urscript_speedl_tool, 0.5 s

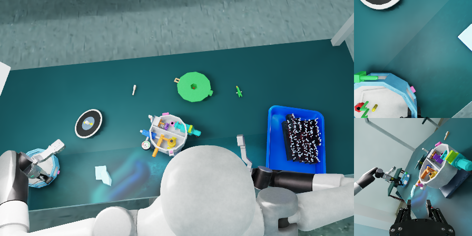R 86 1104 242, -93 13 35, 29 85 43, 34. L -587 1204 181, 0 100 -1, 76 -1 -65, 11. Camera 1260, -1 93 36, 100 1 0

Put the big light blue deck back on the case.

speedl(in_tool([0.051, 0.006, 0.021, 0.16, 0.01, -0.38]), a=5) # right
rq_move(130) # right
speedl(in_tool([0.084, -0.028, -0.079, 0.04, 0.19, 0.05]), a=5) # left
rq_move(255) # left
